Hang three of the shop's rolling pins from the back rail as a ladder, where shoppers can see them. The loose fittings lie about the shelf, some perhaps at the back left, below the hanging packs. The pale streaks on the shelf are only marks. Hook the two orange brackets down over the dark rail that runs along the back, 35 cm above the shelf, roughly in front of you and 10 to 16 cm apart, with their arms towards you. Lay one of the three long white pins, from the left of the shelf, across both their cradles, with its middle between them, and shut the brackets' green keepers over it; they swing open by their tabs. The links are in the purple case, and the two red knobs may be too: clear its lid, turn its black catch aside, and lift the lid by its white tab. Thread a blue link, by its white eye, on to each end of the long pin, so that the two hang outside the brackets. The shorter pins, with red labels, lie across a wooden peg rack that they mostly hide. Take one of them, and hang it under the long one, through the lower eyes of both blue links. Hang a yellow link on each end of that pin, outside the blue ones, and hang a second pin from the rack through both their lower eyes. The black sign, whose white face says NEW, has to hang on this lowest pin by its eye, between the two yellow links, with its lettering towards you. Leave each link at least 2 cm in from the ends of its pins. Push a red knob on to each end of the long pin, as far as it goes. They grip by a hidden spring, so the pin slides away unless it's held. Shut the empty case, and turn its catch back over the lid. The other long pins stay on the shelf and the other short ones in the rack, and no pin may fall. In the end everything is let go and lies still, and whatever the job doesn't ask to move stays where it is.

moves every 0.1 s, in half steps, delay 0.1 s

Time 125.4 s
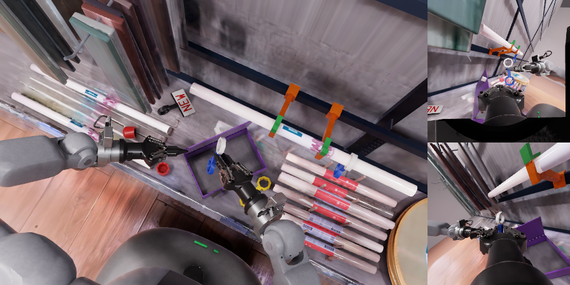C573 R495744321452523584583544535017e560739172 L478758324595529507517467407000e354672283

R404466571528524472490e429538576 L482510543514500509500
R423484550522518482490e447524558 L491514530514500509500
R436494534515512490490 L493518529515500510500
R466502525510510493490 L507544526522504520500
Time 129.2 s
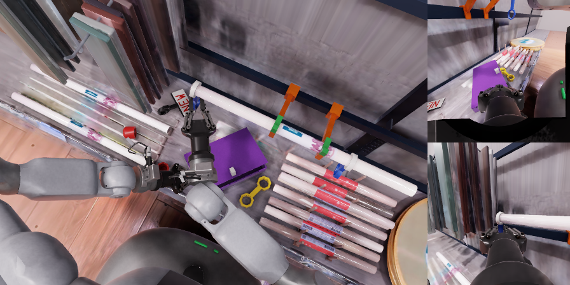C573 R487725354492499600600501508017e558735216 L492793307577562514518500402000e362691288

R511500494e518490500 L504546478497500511500
R504500498 L500538491499500507500
L497544495500500509500
L496544493498500508500
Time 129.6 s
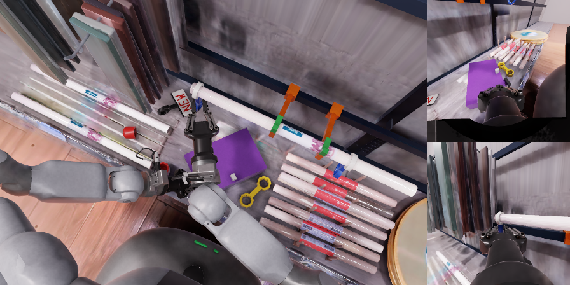C573 R489725353492499600600501508017e560734216 L494801304572568513518500402000e366696289

L495538496499500507500
L495524498e503516494
Re506494503 L496510497e498510492
Re507492505 L496488502
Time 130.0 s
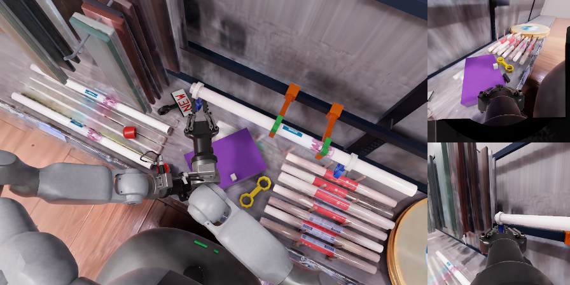C573 R489725353492499600600501508017e561734216 L494807303570571513517501402000e368699289

L496476502
L496472502
L499480503
L499486503
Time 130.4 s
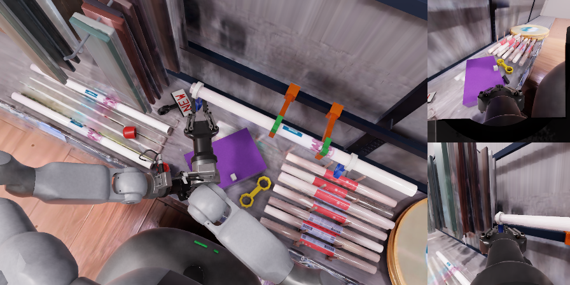C573 R489725353492499600600501508017e561733217 L494803302570571513517500402000e367698288

L496488502
L496486505
Re510490506 L497488504
Re511490508 L497488504
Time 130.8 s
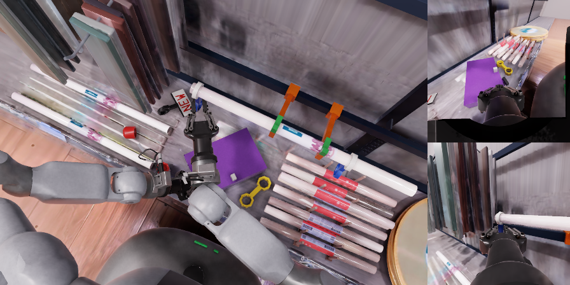C573 R489725353492499600600501508017e561733217 L494800302570571512517500401000e366696288

L496488505
L496490505
L497496504
L496500502
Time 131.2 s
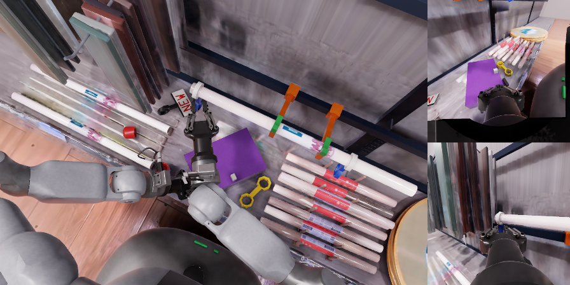C573 R489725353492499600600501508017e562732218 L494798302570571512517500401000e365695288

L496500505
L497500504
L497500504
L496500502
hold
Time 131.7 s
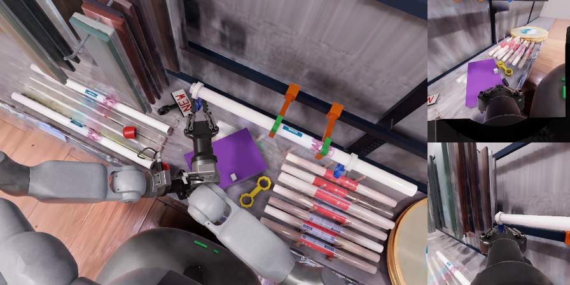C573 R489725353492499600600501508017e563732218 L494798303570571513517500402000e365695288

hold
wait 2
R521500489 L517500484
R541500478 L532500467
R558500469 L551498446
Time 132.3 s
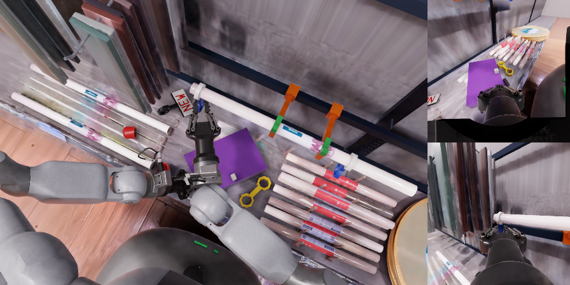C573 R491725352492499600600501508017e565731216 L495798302569571514518502402000e366696288

R564498466 L552500441
R551498473 L540500452
R551498473e528496446 L521516471
R557500467e530494437 L510534485e511530487
